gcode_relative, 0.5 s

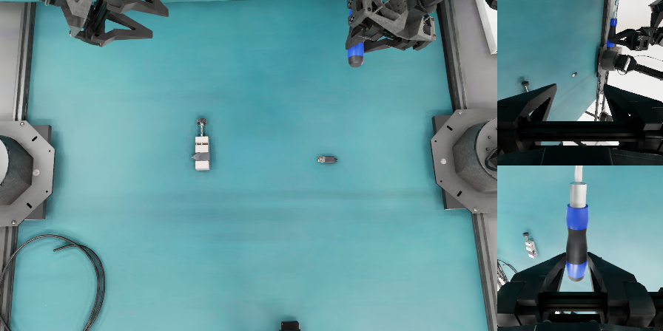R 183 -200 149, 0 48 -88, -5 -88 -48, 25. L 186 135 234, 0 -84 -55, 0 -55 84, 63. Camera -153 -2 784, 20 -1 -98, -3 -100 0

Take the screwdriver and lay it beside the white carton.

T1 G91 G1 X24.8 Y-123.3 Z-52.1 A-19.0 B2.1 C-2.9 S0.0
T2 G91 G1 X-0.5 Y-0.1 Z0.9 A-0.3 B0.2 C-0.1 S63.8
